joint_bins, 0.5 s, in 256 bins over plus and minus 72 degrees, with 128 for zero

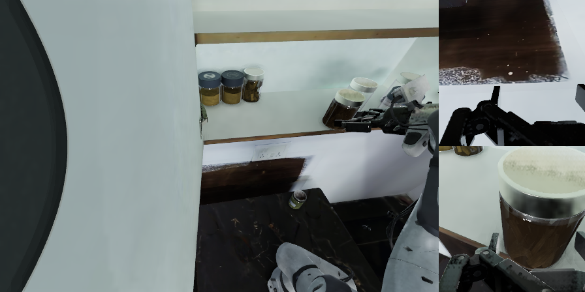R joints -33 -42 -9 -113 49 95 113, 370 -409 738, 75 43 -50, 50 -87 0, 88. L joints 0 -62 11 -161 6 127 2, 352 364 395, 47 -2 -88, -2 100 -3, 88. Camera -86 32 1091, 69 -3 -72, -4 -100 0

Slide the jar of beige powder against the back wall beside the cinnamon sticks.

127 128 131 128 129 130 129 159 128 128 128 128 128 128 128 255
